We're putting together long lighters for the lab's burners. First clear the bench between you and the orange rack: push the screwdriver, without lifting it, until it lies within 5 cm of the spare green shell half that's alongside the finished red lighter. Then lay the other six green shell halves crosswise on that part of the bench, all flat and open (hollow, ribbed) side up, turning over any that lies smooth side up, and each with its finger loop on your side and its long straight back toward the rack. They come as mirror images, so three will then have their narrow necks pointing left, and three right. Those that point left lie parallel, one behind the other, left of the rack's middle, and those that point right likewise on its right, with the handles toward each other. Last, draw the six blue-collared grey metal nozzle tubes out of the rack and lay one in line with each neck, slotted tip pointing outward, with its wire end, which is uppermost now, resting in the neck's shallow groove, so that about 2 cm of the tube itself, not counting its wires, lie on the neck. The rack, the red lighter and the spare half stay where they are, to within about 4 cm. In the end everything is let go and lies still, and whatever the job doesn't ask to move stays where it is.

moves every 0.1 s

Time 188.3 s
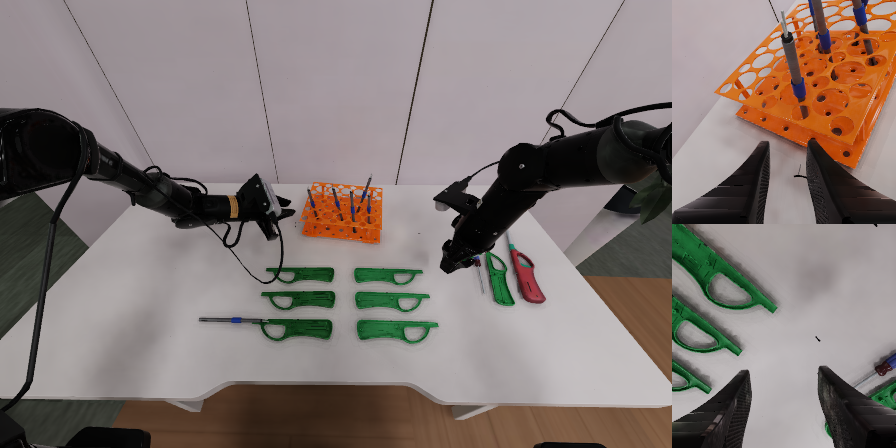C545 R557598322490599508575502566046 L471600366571546554543532416023

L520485500495516472500
L512488496495513479500
L505491497497508488500
L502493499499504493500
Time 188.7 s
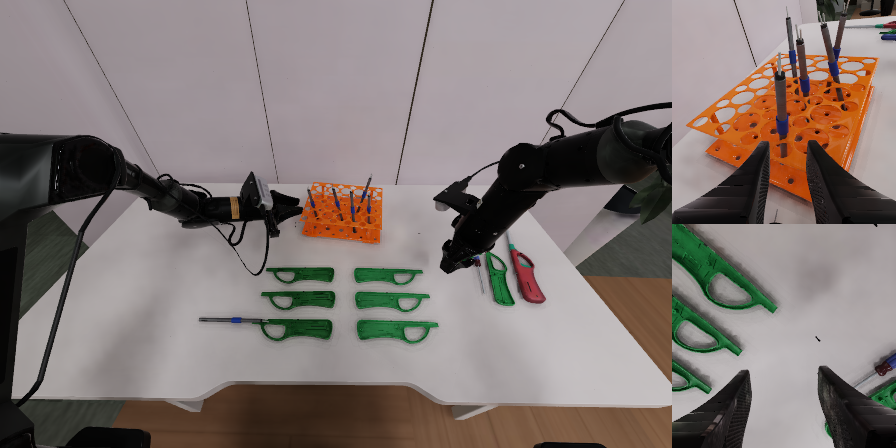C545 R557598322490599508575502566046 L477598365588528539537515408023

L499494501500501497500
L498495502
L498495502
L498495502
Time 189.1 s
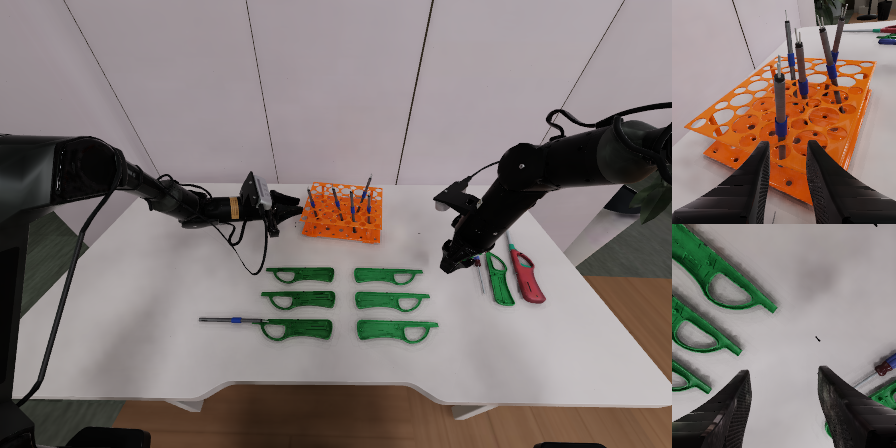C545 R557598322490599508575502566046 L477598365588527539536514408023

L499495502
L499496502
L499498501
hold
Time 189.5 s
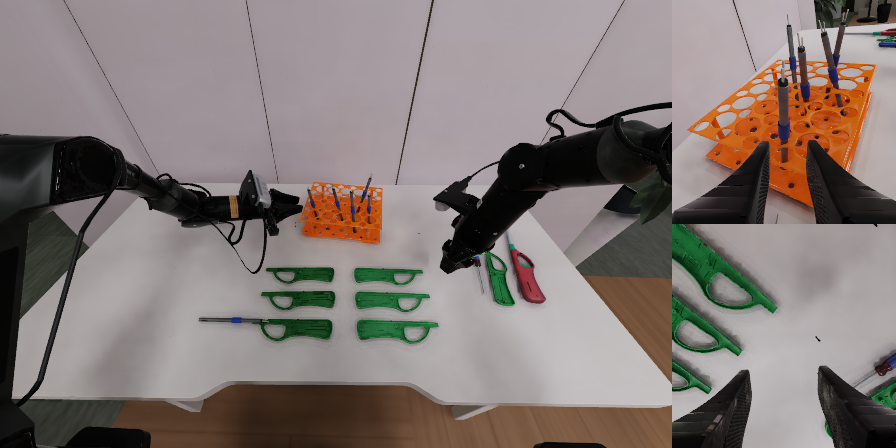C545 R557598322490599508575502566046 L477597366588526539536514408023

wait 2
L509501505
L517503510500499499500
L521505512
L522508511
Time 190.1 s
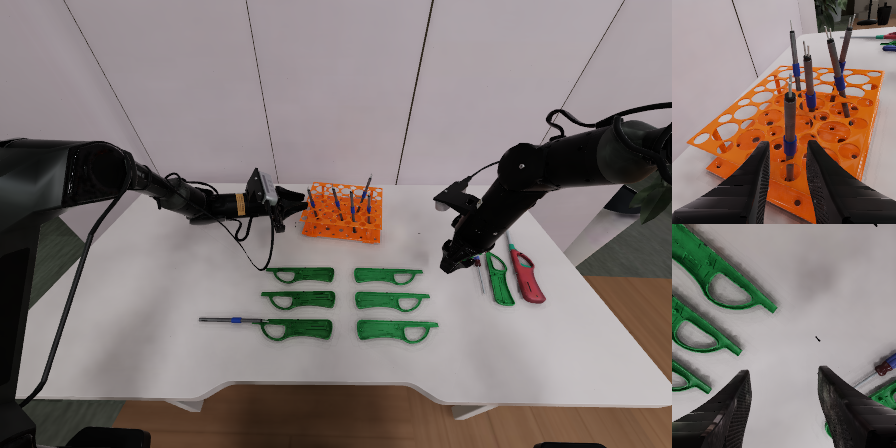C545 R557598322490599508575502566046 L481597368589524539536515408023

L517508508
L512507506
L506506505
L503505503
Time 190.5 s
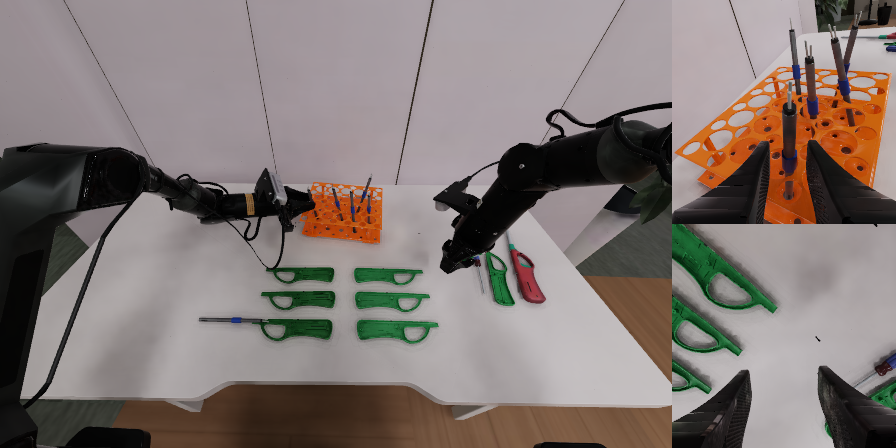C545 R557598322490599508575502566046 L484598370589525539536514408023

L501505502
L501504502
L501504502
L501504502
L502504501
L502502501
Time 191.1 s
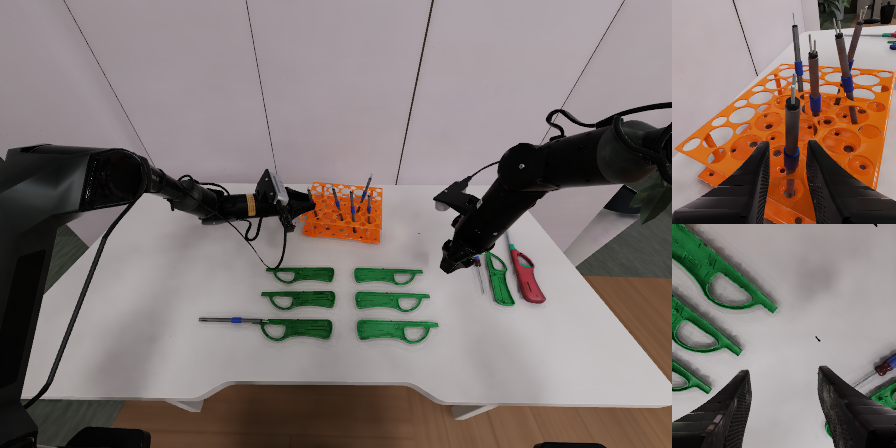C545 R557598322490599508575502566046 L484599370588525540537514408023

L501501500499500500482
L500500500500500500482
L500500500500500500493
hold
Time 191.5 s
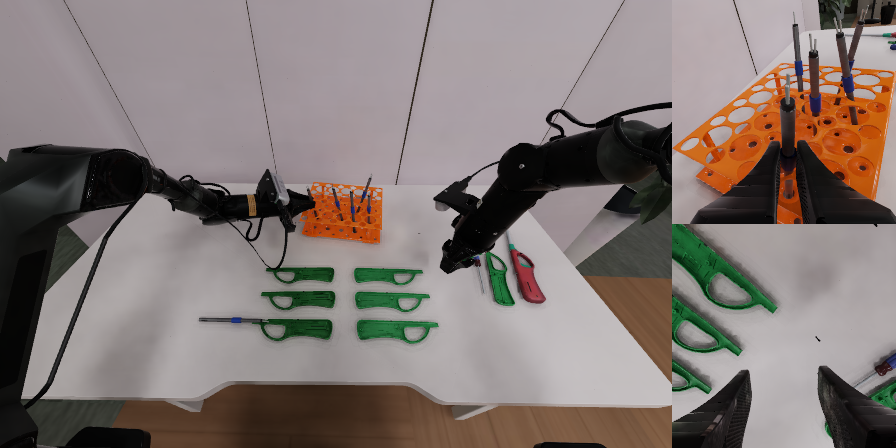C545 R557598322490599508575502566046 L485599370588525540537513408009

hold
hold
L501499503496500503491
L503498505493500505491
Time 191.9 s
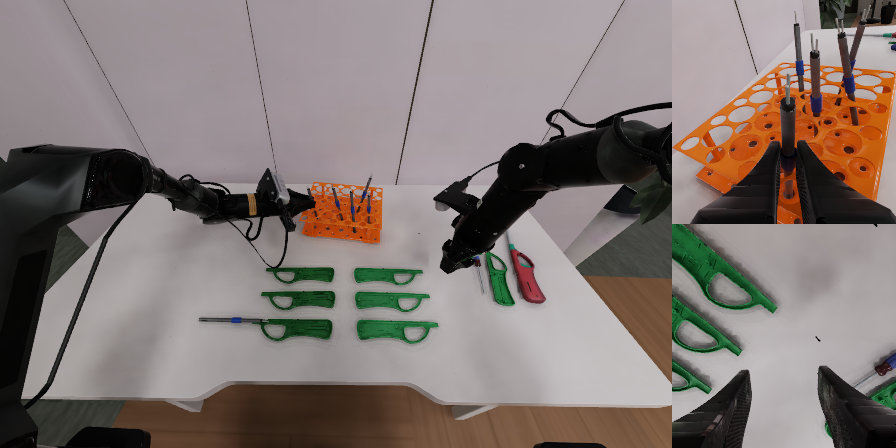C545 R557598322490599508575502566046 L485599371588526540538512408009

L504494506490500506491
L504491505490500507491
L502481503494500505491
L501471501497500502491
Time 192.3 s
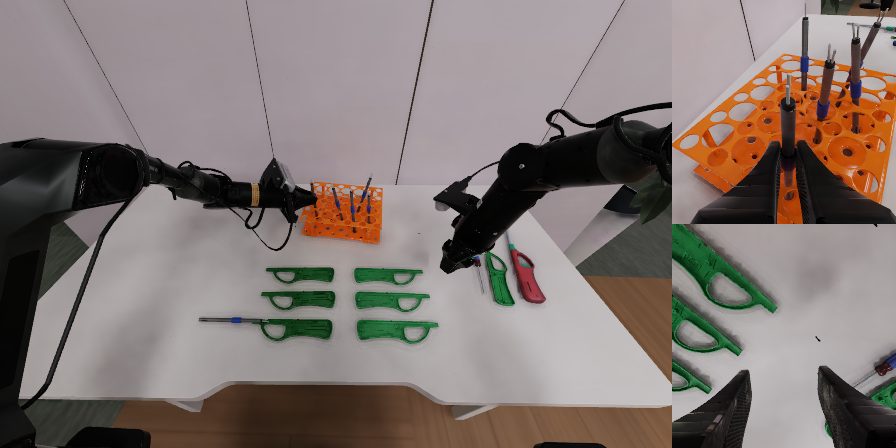C545 R557598322490599508575502566046 L486597372586536536538504407009

L500463500
L500459499
L500463499
L500469499
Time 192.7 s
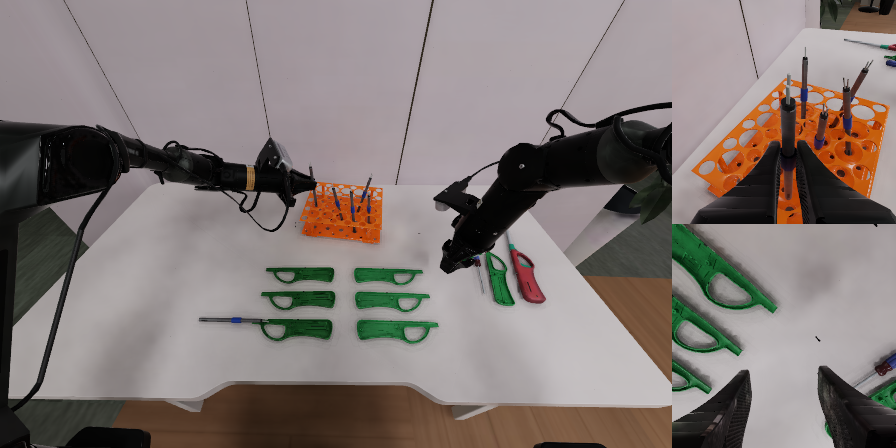C545 R557598322490599508575502566046 L486585373586536536538503407009

L500481500
L500490500
L500495500
L500496500
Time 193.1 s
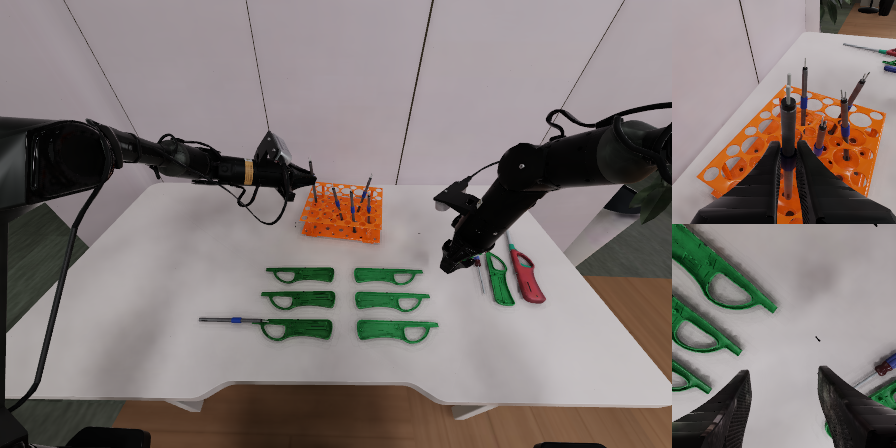C545 R557598322490599508575502566046 L486583373586536536538503407009

L500495500
L500495500
L500496500
hold
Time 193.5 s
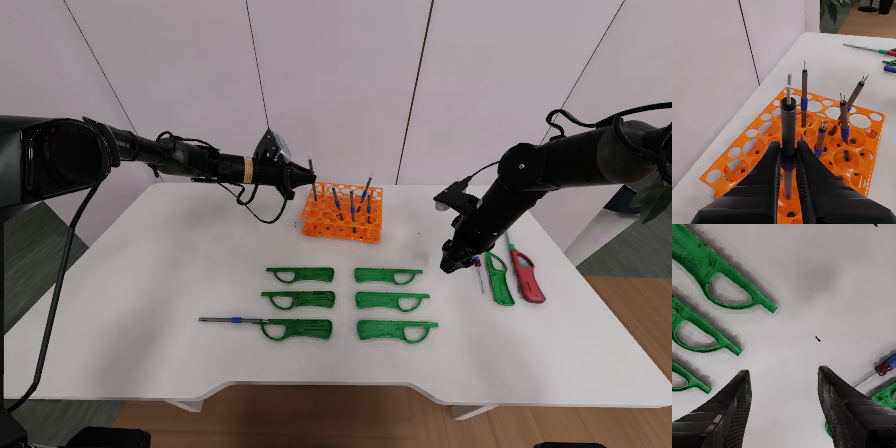C545 R557598322490599508575502566046 L486582373586536536537504407009

hold
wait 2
L500492509507495502491
L501484518513490505491
L497473528520483509491
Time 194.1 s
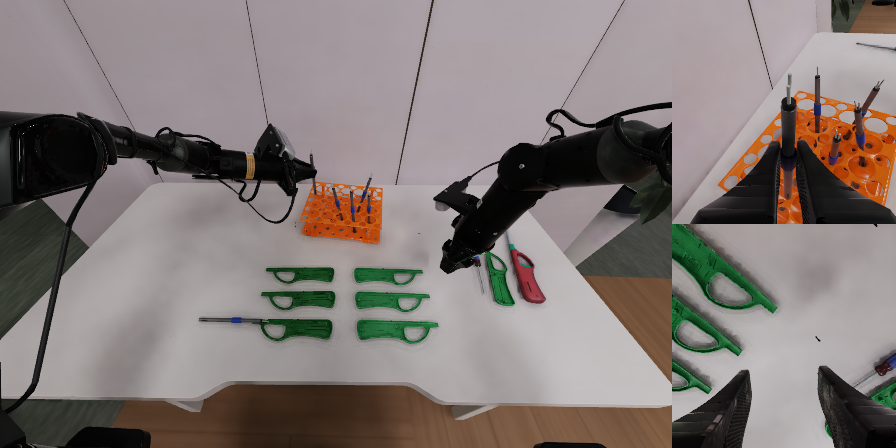C545 R557598322490599508575502566046 L486578376582536545543514411009

L493467533523478512491
L485468529521474518491
L479471524517471521491
L473484506508473526491
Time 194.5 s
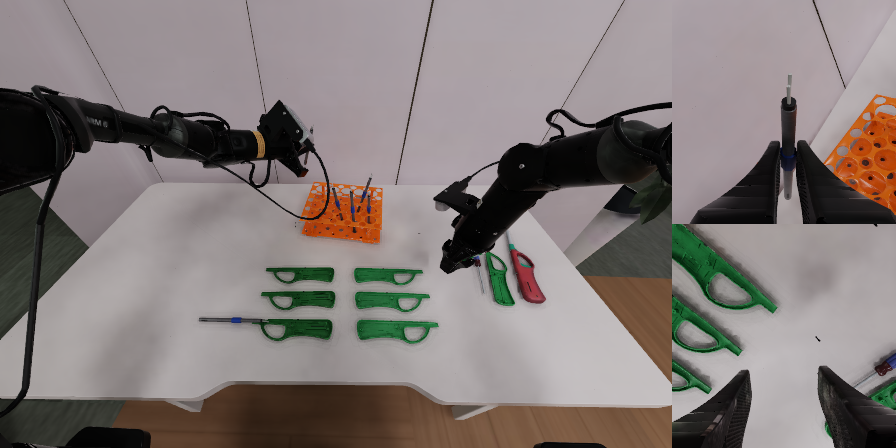C545 R557598322490599508575502566046 L482566386558535574558545432009

L469496491500475530491
L472517470489482532491
L475528462484487530491
L484529465483494522491
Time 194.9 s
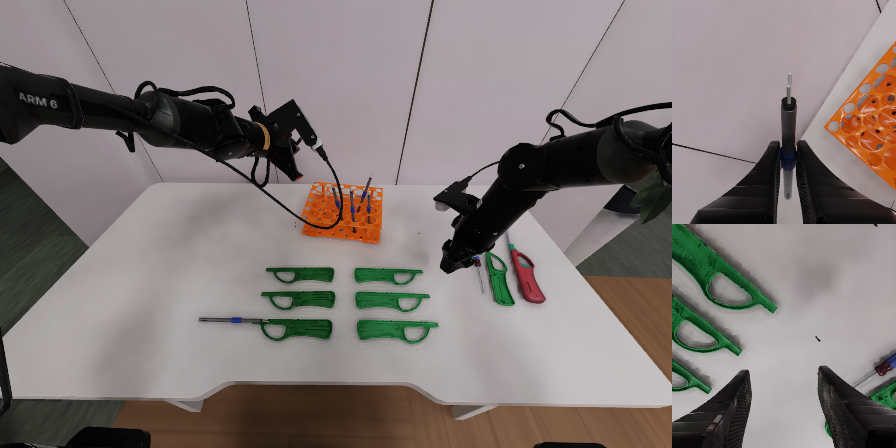C545 R557598322490599508575502566046 L475567378527554580553561441009

L488539455478500522491
L490547444473502523491
L490555435470504525491
L488558432469506526491
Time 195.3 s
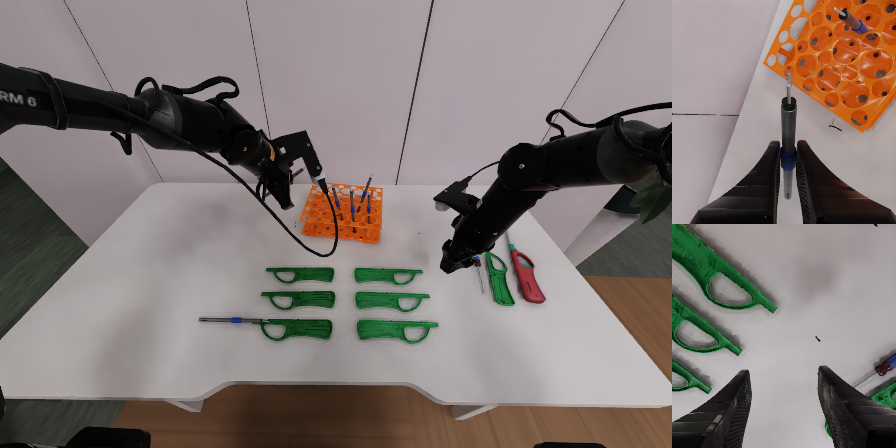C545 R557598322490599508575502566046 L472577363513576564539555426009

L484558431469506526491
L481557432469506527491
L475554432470506529491
L469552432470507530491
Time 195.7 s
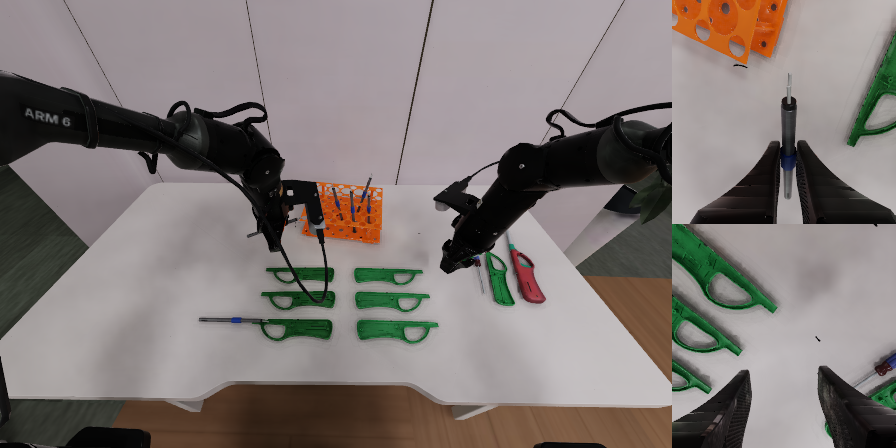C545 R557598322490599508575502566046 L466595340487594532518534408009

L464543433470507531491
L461534434470507532491
L463528443474507529491
L466525451478506526491
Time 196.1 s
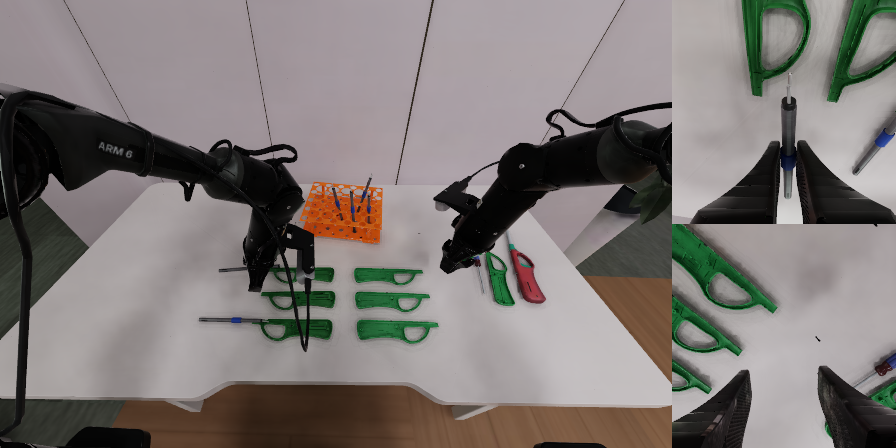C545 R557598322490599508575502566046 L457605321460591507505510401009

L476526469486505517491
L485528483491503510491
L491521492495502505491
L494513495497501503491
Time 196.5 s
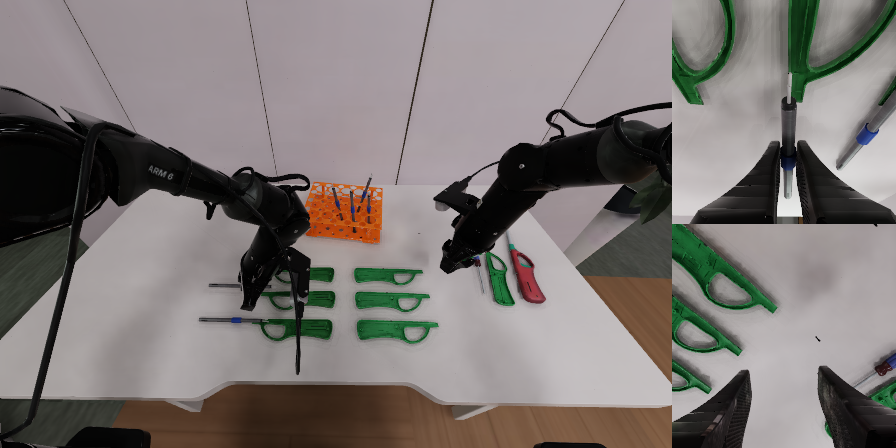C545 R557598322490599508575502566046 L453611316451587501502502400009

L494508496
L494506496
L494506496
L494506496498501502491
L495505496
